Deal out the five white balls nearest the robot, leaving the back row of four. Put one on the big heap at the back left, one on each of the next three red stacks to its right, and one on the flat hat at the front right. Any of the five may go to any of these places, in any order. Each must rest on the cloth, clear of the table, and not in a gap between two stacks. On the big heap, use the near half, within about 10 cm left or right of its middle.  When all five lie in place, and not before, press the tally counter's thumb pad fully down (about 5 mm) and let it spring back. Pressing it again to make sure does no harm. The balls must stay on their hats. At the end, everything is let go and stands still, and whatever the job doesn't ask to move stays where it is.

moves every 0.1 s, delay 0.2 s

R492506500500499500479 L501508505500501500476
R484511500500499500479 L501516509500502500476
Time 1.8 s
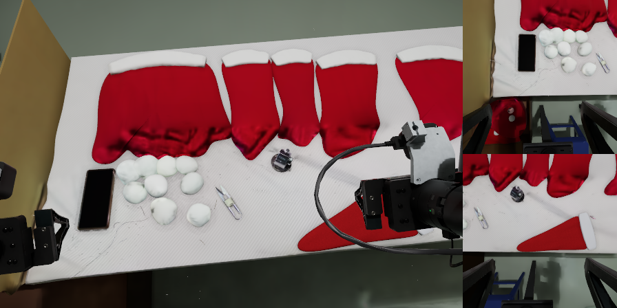C563 R562613291496589545599498512098 L426611276496588547599499512098

R466521500501497500491 L502532518500506500489
R455525499503497500500 L505542525501510501500
R446531497502497500500 L509554530500517501500
R444535498502497500500 L511559533499522500500
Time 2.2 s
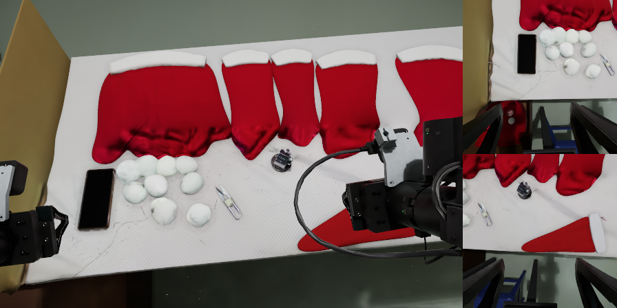C563 R551621292492590542598499520078 L425622282496588547600499510075

R442539499501497501500 L512564535498524500500
R442540499501497501500 L514566535498526500500
R442540500501497500500 L515563534499525500500
R441543500500496500500 L514560533500524500500
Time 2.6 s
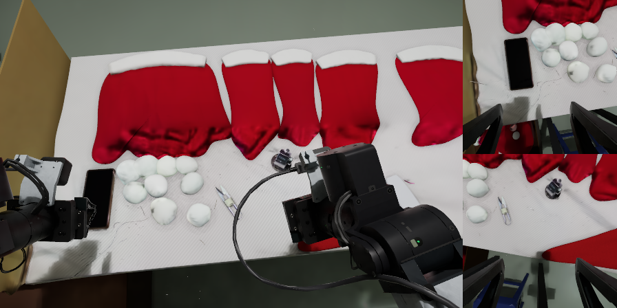C563 R529635291486590542595500531078 L426643294504589546600500491075

R441545500500496499500 L513548527500519499500
R441544500500496499500 L512538521500514499500
R442543501500497499500 L511523515502510499500
R444542501501497499500 L510514511502507499500
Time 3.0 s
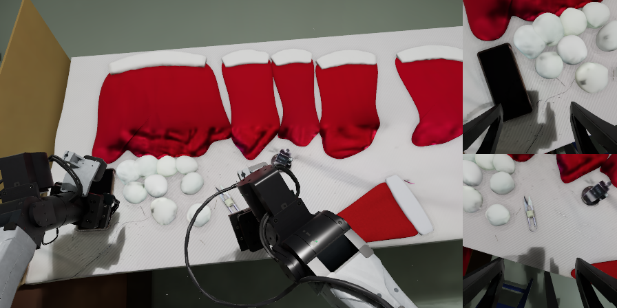C563 R507650291482590540591501541078 L428662304512590543597500474075

R454535501 L508507506501505499500
R463528500501500499500 L507503504501504499500
R475515503 L506501504501504499500
R481506505503502501500 L506500504502504499500
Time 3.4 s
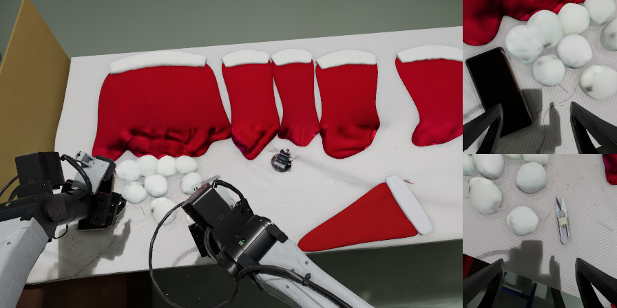C563 R491665290481591538589500546078 L429666306513590542596500472075

R486496507504503502500 L506500504502504499500
R488491508504502503500 L506500504502504499500
R490490508504502503500 L505500502501503499500
R490489508504501503500 L503501501
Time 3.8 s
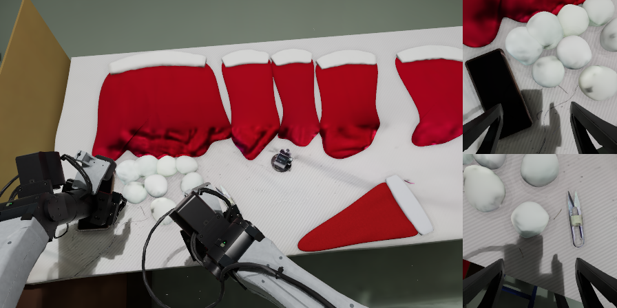C563 R489669290483591537590499545078 L429665306514589543595500470075

R490489508504501503500
R490489508504501502500
R491491507504501502500
R494494504503500501500
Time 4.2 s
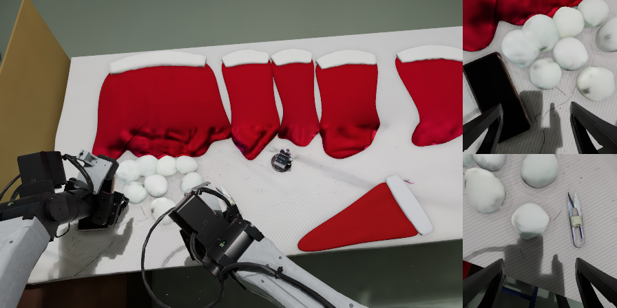C563 R488668291482591538590500544078 L430666306515589543595499468075

R498498502
hold
hold
hold
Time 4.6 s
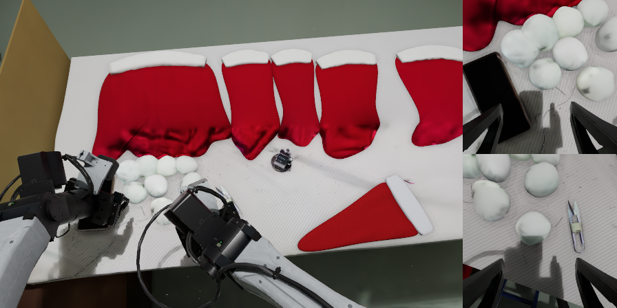C563 R486666292481590540590499544078 L430666306515589543595499468075

hold
R496506502 L505510502
R493513505 L510520505
R488527510 L515537508
R485537513 L515547510497498500500
R488539513 L510543510496497500500
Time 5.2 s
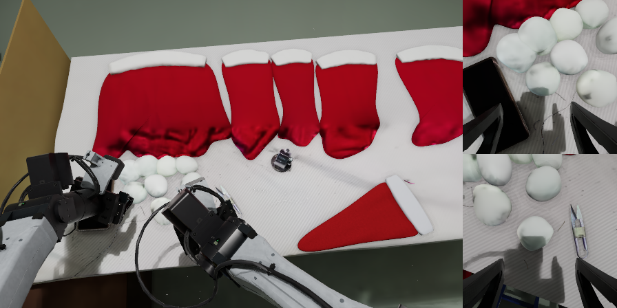C563 R483670294480589541590500544078 L434671309516587546594500466075

R493536512 L504535508496496500500
R497525511 L499520507499496501500
R499518511 L498512505499496501500
R501512508 L498506502499497501500
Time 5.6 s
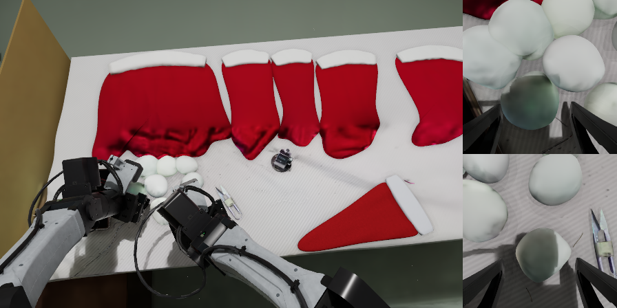C563 R479682298481589541590499544078 L437684313517588543594499466075

R502509507 L497504502499497501500
R504506506 L496501502500497502500
R505504506 L496500502500497502500
R505503505499500500495 L496500501500497501495
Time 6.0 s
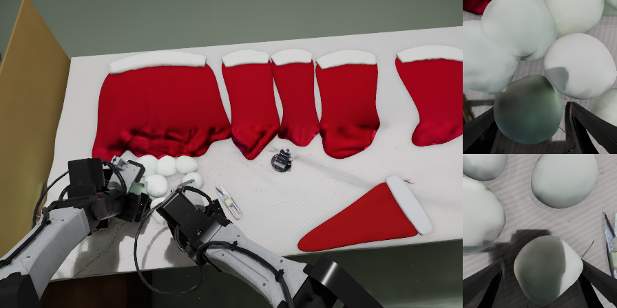C563 R478685299481589541590499544078 L438686313517589543594498466075

R505502505499500500495 L496500501500497501495
R505502504499500500491 L496500501500498501491
R505502504499500500491 L497500500499498501491
R503502502499500500491 L498500500500499501491
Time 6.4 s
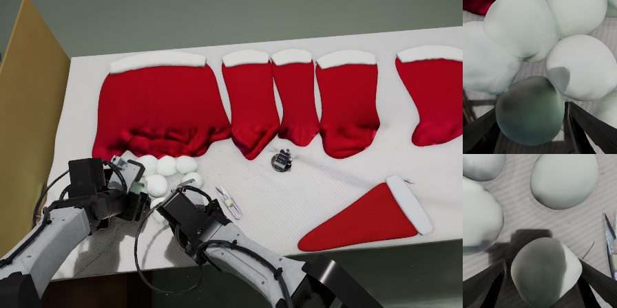C563 R478686300481589541590499544070 L437686313516589543595499468067

R501502500499500500491 L499500500500500500491
R500502499499500501491 L500500500500500500491
R500501499499500501491 L500500500500500500491
R500501499499500500491 L500499500500500500491
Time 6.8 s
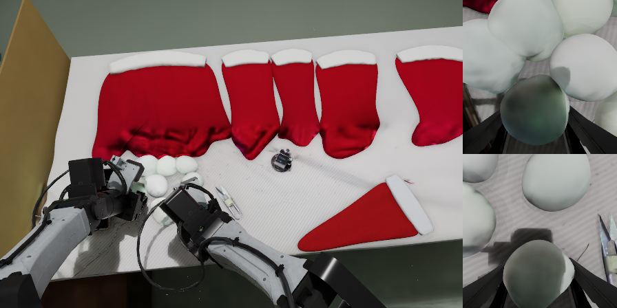C563 R479686301481589541590499544056 L437686313515589543595500468052

R501501498499500500491 L500499500500500500491
R501501499499500500491 L500499500500500500491
R501501499499500500495 L500499500500500500495
R501501499500500499495 L500500500500500500495
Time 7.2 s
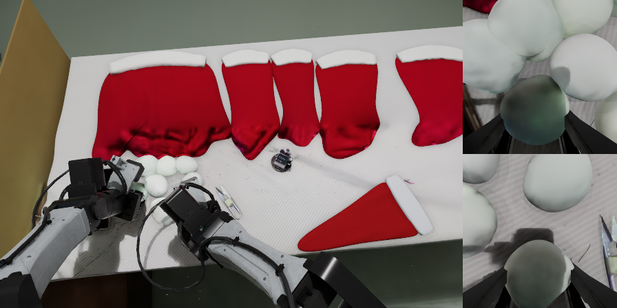C563 R479686301480589541590500544050 L437686313515589543595500468046

R501501499500500499495 L500499500500500500495
R501501499500500499506 L500499501500500500506
hold
hold
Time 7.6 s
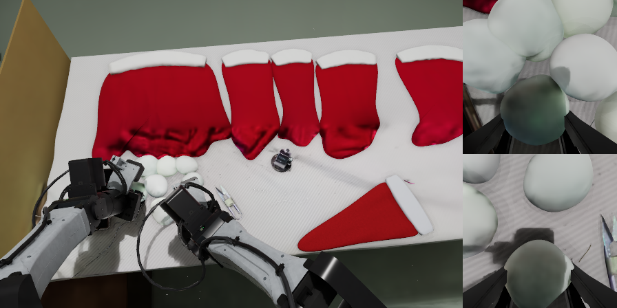C563 R478686301480589540590500544050 L437686313515589543595500468046

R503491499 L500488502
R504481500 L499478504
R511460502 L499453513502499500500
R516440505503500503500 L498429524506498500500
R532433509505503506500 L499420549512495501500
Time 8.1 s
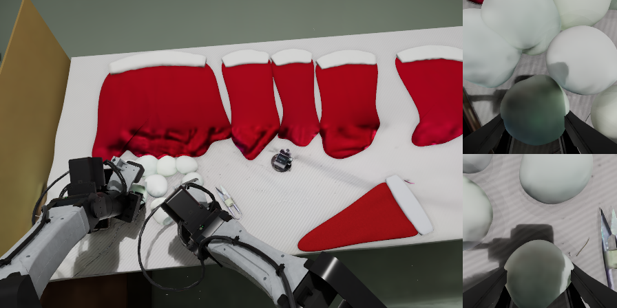C563 R482686298485592536590497544050 L437685311516592536595496469046

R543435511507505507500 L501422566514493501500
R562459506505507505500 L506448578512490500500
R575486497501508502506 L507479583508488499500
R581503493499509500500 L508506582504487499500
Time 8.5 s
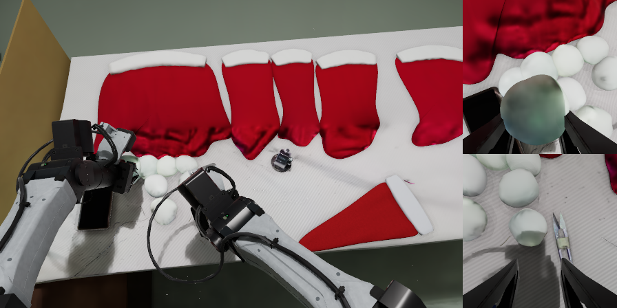C563 R495666303483589543593499538046 L438660330513586549596501473046

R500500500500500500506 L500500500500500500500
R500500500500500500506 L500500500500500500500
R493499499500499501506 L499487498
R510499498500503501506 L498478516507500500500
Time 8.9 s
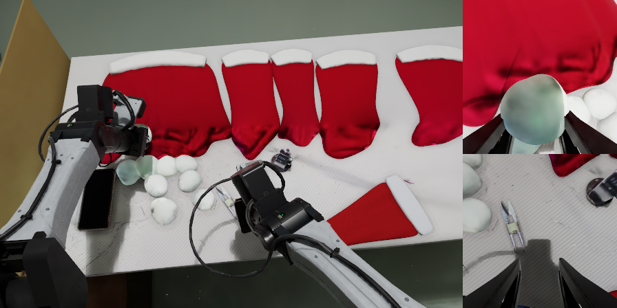C563 R508668302487590541594498533040 L441668340511589544598498479046

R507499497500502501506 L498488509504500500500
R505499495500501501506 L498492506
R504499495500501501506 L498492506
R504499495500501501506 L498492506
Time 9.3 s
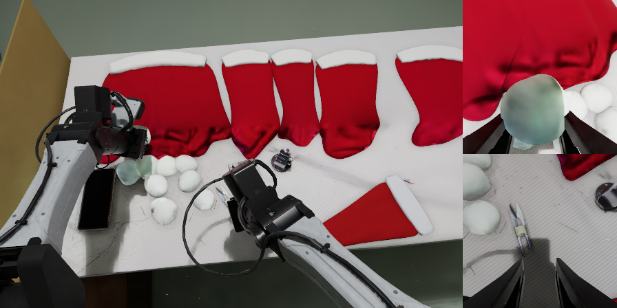C563 R509668303488590541595498531034 L441664342511587548598499478046

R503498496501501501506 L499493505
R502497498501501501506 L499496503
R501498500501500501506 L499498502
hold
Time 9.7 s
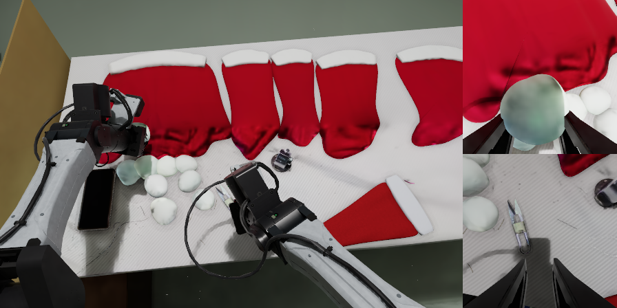C563 R510668302488590541595498531028 L441662344511586550598500478046

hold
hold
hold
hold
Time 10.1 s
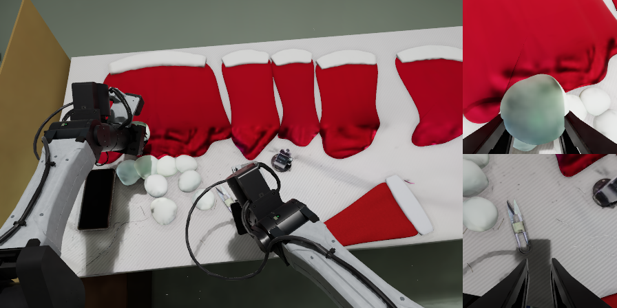C563 R510668302488590542595499530026 L441662344511586550598500478046

hold
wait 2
R489499499500502500540 L500499510
R478499497500504500540 L501499520
R455497495501510501528 L503502538502497500500
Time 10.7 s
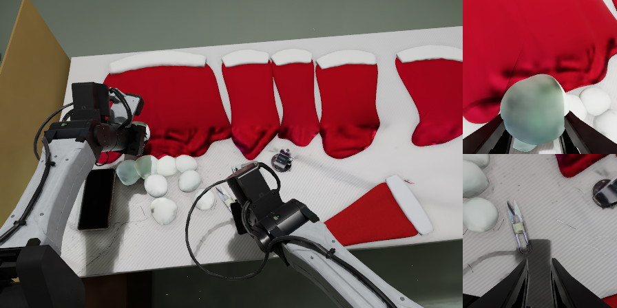C563 R510668302488590542595499530047 L440662345511586550598500478046

R436496496502516501510 L505507552503494499500
R436496498502519500505 L506517551503493499500
R447497501503520500500 L507526543502492500500
R464496505504517500500 L509528527500494500500
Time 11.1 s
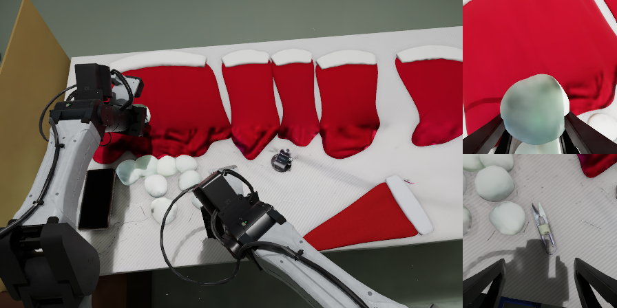C563 R493667298489591541597500524075 L439663362510583555598499482046

R475497506504512500500 L509524518499496501500
R487498506504508499500 L507516509
R492500505503505498500 L506510507
R495501503502503497500 L506506503
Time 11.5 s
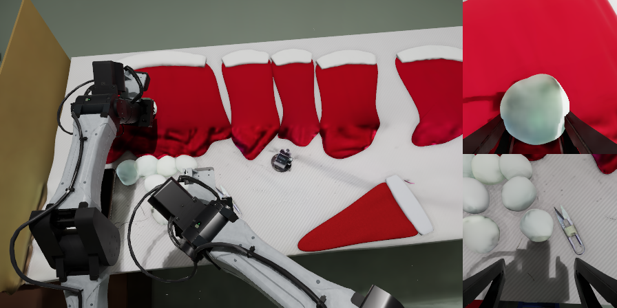C563 R484666299493590544599502512075 L440672370509583555599498486046

R494501503502502497500 L507504500
R494502503502501497500 L507504499
R494502503502500497500 L507503498
R496502501 L507503498
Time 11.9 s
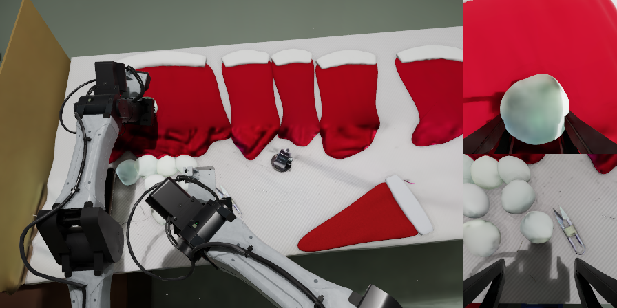C563 R484666299494589544600502510076 L440672371509583556599498487046

R498500501 L507504498
L507504498
L504503498
L501503498
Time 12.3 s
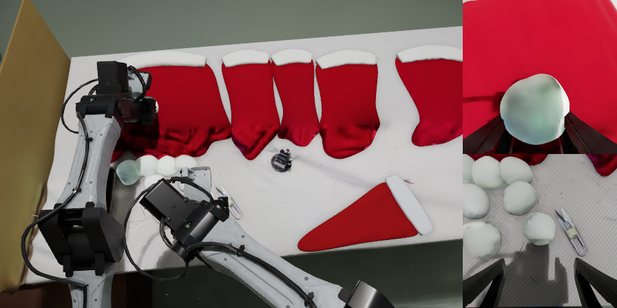C563 R483666300496589546600499510076 L442672371508583556599499487046

L498503498
L498502499
L499502499
L499502499
